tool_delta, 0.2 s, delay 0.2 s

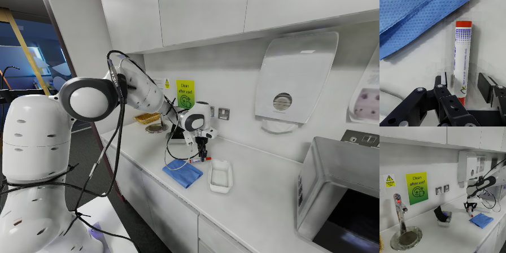R 58 506 636, 0 100 0, -19 0 98, 44. Camera 529, -1 42 91, 100 3 0

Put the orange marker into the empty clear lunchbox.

R505498512500500498496
